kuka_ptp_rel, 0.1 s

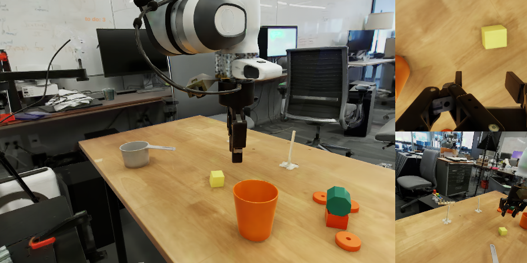R joints -8 17 12 -129 -5 145 43, 541 51 92, -1 2 -100, 57 82 1, 59. Camera 194 -352 313, 50 81 -30, 84 -54 -5

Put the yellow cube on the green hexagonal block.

PTP_REL {A1 0.62, A2 0.20, A3 0.10, A4 -0.14, A5 -0.40, A6 0.14, A7 0.37}
GRIP(58.5)
